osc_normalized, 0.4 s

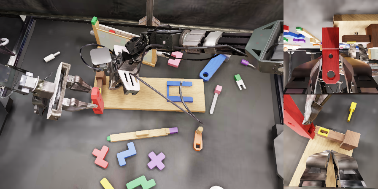R 161 92 27, -23 52 -82, 92 39 -1, 0. L 92 121 85, 6 -87 -49, 100 7 1, 33. Camera -168 -42 699, 42 5 -90, 11 -99 -1

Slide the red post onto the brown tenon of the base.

[-0.003, 0.005, -0.022, 0.000, 0.000, 0.000, 1.00, 0.030, 0.018, -0.035, 0.006, 0.000, -0.002, 1.00]
